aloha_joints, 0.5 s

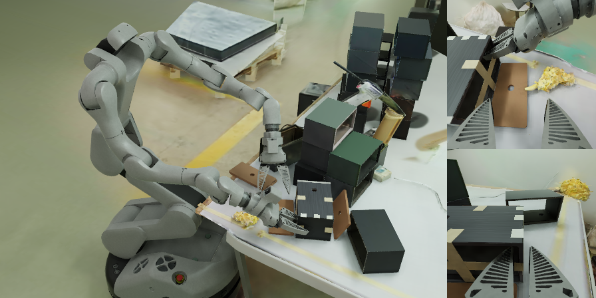R joints -51 -2 1 -79 -7 -35 19, 781 -184 54, 86 22 -46, 24 -97 0, 31. L joints 22 26 51 -79 -8 42 -53, 632 -43 71, 24 -59 -77, -96 -28 -8, 105. Camera 927 -1468 1264, -28 78 -56, 94 34 0
[0.375, 0.451, 0.887, -1.377, -0.147, 0.730, -0.929, 0.87, -0.888, -0.039, 0.009, -1.380, -0.117, -0.605, 0.326, 0.26]

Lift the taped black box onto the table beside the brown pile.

[0.375, 0.451, 0.887, -1.377, -0.148, 0.730, -0.929, 0.88, -0.881, -0.036, 0.007, -1.379, -0.115, -0.602, 0.322, 0.00]
